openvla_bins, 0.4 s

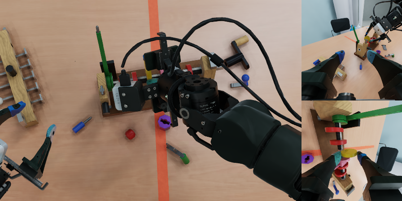R 1 -56 879, -37 -31 87, -14 -91 -39, 39. L -189 31 793, 57 -75 34, 81 57 -11, 56. Camera 918, 0 -30 -95

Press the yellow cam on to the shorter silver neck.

129 130 131 128 128 128 0 128 128 128 128 128 128 157
